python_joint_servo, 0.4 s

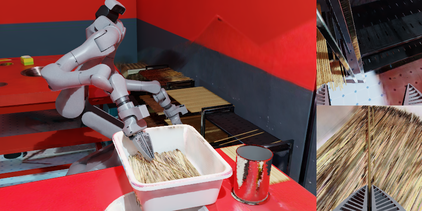R joints -113 -22 73 -132 99 -59 -40, 195 -665 75, 44 -43 -79, -69 -72 1, 3. L joints 68 0 -1 -103 1 54 0, 442 243 -248, 52 2 -85, 2 -100 -2, 119. Base. Head -29 39. Camera 185 -2006 786, 3 94 -34, 100 -3 0
right.servo_j([-1.975, -0.389, 1.281, -2.312, 1.720, -1.035, -0.695])
right.gripper.move(0.003)
left.servo_j([1.181, -0.007, -0.019, -1.797, 0.015, 0.940, 0.003])
left.gripper.move(0.119)
base.move(0.000, 0.000, 0.000)
head.move(-0.502, 0.675)

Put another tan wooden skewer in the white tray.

right.servo_j([-1.975, -0.394, 1.280, -2.306, 1.739, -1.033, -0.707])
right.gripper.move(0.032)
